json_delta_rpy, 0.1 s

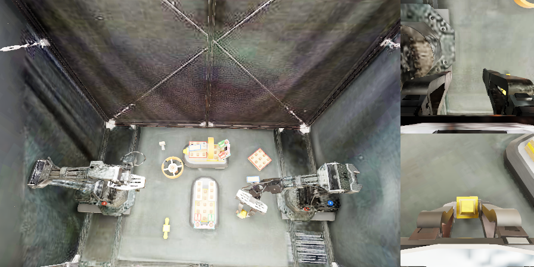R -75 -187 65, -45 27 -85, 50 87 1, 30. L -2 334 200, 0 -1 -100, 0 -100 1, 45. Camera -219 19 1228, 44 2 -90, 3 -100 0

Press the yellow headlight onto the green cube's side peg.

{"right": {"position": {"x": 0.6, "y": 0.3, "z": -0.1}, "grip": 0.00}, "left": {"grip": 0.87}}
